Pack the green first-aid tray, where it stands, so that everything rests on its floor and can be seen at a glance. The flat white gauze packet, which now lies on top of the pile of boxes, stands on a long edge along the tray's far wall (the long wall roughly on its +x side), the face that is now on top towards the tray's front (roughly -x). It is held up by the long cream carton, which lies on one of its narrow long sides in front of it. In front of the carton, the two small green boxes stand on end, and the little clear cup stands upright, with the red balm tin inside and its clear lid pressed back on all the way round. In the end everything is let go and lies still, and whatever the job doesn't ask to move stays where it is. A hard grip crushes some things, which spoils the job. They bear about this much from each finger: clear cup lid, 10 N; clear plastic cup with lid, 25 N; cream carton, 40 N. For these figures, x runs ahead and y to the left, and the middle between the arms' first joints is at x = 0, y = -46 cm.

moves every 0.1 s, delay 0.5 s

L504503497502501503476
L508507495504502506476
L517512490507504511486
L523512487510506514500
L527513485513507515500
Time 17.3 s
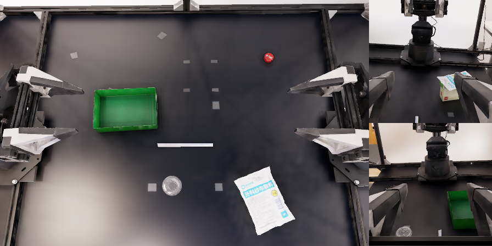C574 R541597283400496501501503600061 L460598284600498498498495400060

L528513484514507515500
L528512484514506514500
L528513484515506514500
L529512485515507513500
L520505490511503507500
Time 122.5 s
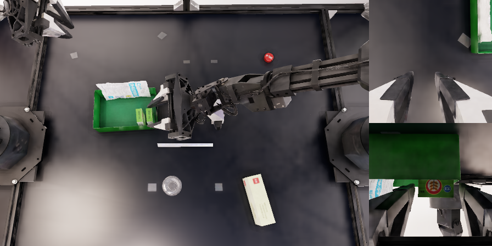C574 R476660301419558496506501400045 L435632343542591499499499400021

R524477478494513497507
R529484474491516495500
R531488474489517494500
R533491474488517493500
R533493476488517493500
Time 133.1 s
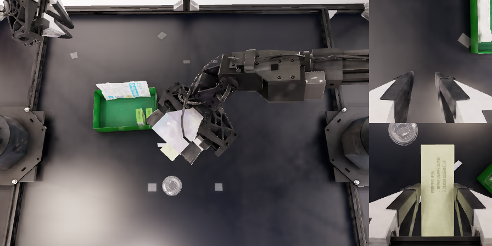C574 R496638281464590475429491570032 L435632343542591499499499400021

R462489525503516506490
R466489523503514506490
R466490524503515506490
R463490526503516506490
R467489523503514506490
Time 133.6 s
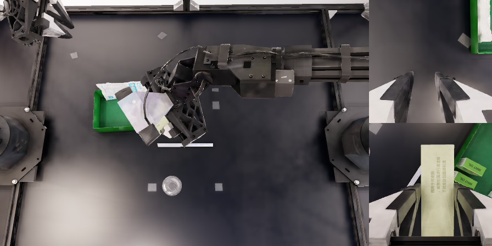C574 R483638290458590486447488584032 L435632343542591499499499400021

R470491520503512506490
R473491519503511506490
R476492517503510505490
R478489514503508505490
R481487511503507505490
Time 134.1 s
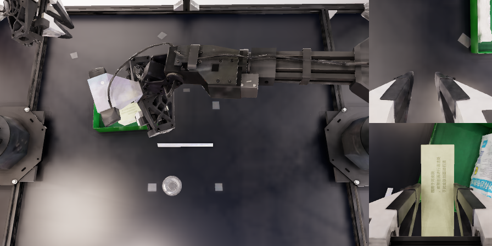C574 R471641299455589499469485594032 L435632343542591499499499400021

R485486508502504505490
R487486506502503505490
R488486506502503506490
R487485506502504506490
R487486506502504505490
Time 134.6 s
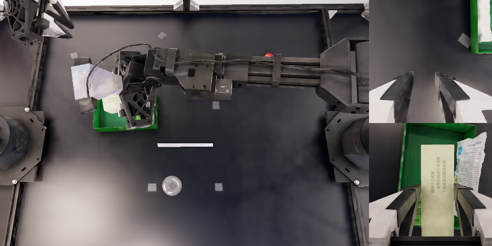C574 R463644306455589508484483597032 L435632343542591499499499400021

R486485505502503505490
R488485504502502505490
R490483504502501506490
R492482502502501505490
R492481501502500505490
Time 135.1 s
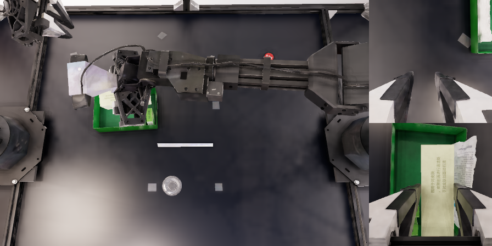C574 R460646308455588512490482598032 L435632343542591499499499400021

R492482500501500505490
R492481500501500505490
R495485501501500504490
R497489500501500503490
R498491499
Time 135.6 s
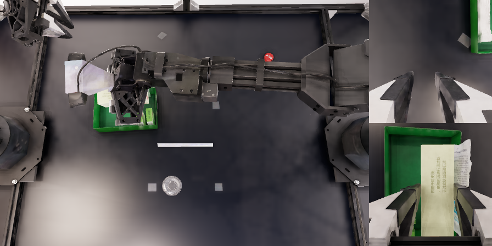C574 R459647310455588514493481598032 L435632343542591499499499400021

R499491500
R499493499
R499492499
R500494500
R500496500
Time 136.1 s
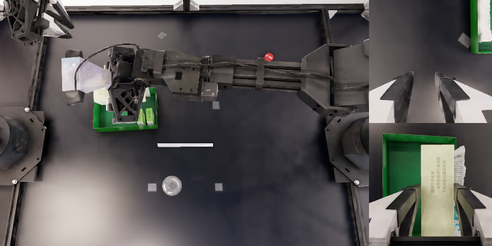C574 R457645310453587515494480598032 L435632343542591499499499400021

hold
hold
hold
hold
hold
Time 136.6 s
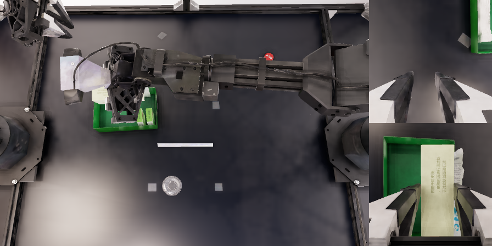C574 R457643310451586515494479598032 L435632343542591499499499400021

R499508499
R498515498
R499528499
R501537499
R503541499500499497490
R504541502500500496490
R504539501500500496490
R505534501500500496490
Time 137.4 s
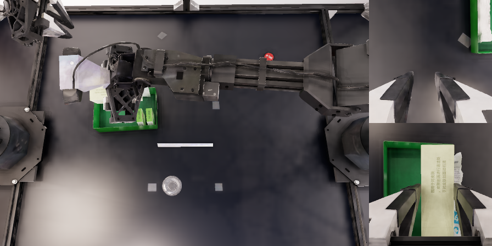C574 R456643310449585515494479598032 L435632343542591499499499400021

R505531501500500496490
R505532502499500495490
R505532502499500495490
R505531502499500495490
R505531503500500496490
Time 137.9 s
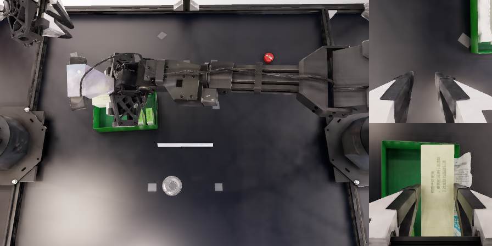C574 R455649310448584516495478598032 L435632343542591499499499400021

R505530503500500496490
R506528503500500496490
R506525503500500495490
R506523504500500495490
R506523503500500495490
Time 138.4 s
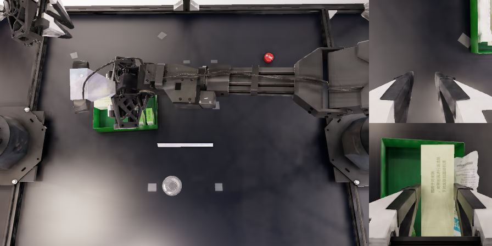C574 R455653310448584515494479598032 L435632343542591499499499400021

R506521503499500496490
R505520503500500496490
R505516503500500497490
R504510503
R502507502
